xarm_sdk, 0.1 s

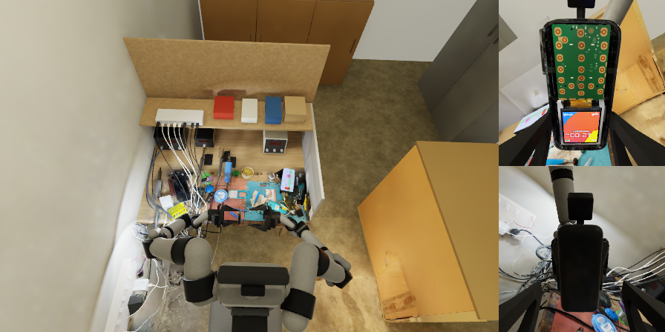R 328 5 174, -7 99 8, 84 2 55, 69. L 341 71 148, 2 -100 1, -84 -2 -54, 48. Camera -110 21 1369, 51 0 -86, 5 -100 3
right.set_servo_cartesian([328.5, 5.3, 174.3, 81.3, -56.3, -168.5])
right.set_gripper_position(652)
left.set_servo_cartesian([341.0, 70.8, 148.3, -89.1, -57.6, -179.4])
left.set_gripper_position(456)

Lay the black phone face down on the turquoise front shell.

right.set_servo_cartesian([327.1, 7.1, 174.4, 81.2, -56.1, -168.1])
right.set_gripper_position(664)
left.set_servo_cartesian([341.8, 71.8, 148.3, -90.0, -57.5, -178.7])
left.set_gripper_position(343)
